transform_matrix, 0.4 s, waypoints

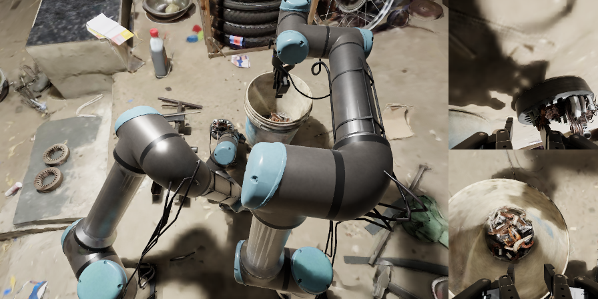R 566 -271 329, 0 1 -100, -100 0 0, 43. L 630 -115 37, 80 -14 -59, 34 90 25, 39. Camera -120 -47 1004, 56 -2 -83, -7 -100 -2
right matrix: 0.001 -1.000 0.002 0.566 -1.000 -0.001 0.006 -0.271 -0.006 -0.002 -1.000 0.329; gripper: 0.043
left matrix: -0.495 0.344 0.798 0.630 0.405 0.904 -0.139 -0.115 -0.769 0.255 -0.586 0.037; gripper: 0.039

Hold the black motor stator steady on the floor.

right gripper: 0.042
left matrix: -0.495 0.344 0.798 0.637 0.405 0.904 -0.138 -0.116 -0.769 0.255 -0.587 0.021
